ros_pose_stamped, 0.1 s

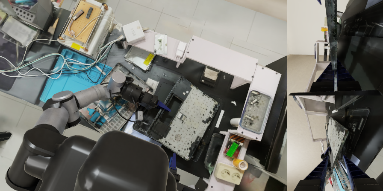R 89 -198 120, 90 6 -43, -43 -3 -90, 51. L 282 -111 80, -13 -98 -16, -16 17 -97, 8. Camera 180 -25 1123, 12 5 -99, 35 -94 0
right_pose: {position: {x: 0.0890, y: -0.1979, z: 0.1200}, orientation: {x: -0.619, y: 0.577, z: -0.366, w: 0.388}}
right_gripper: {position: 0.0515}
left_pose: {position: {x: 0.2823, y: -0.1114, z: 0.0804}, orientation: {x: 0.019, y: -0.760, z: 0.642, w: 0.099}}
left_gripper: {position: 0.0080}

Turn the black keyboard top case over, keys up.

right_pose: {position: {x: 0.0868, y: -0.2009, z: 0.1329}, orientation: {x: -0.653, y: 0.548, z: -0.345, w: 0.394}}
right_gripper: {position: 0.0558}
left_pose: {position: {x: 0.2813, y: -0.1030, z: 0.0819}, orientation: {x: 0.014, y: -0.757, z: 0.647, w: 0.094}}
left_gripper: {position: 0.0000}
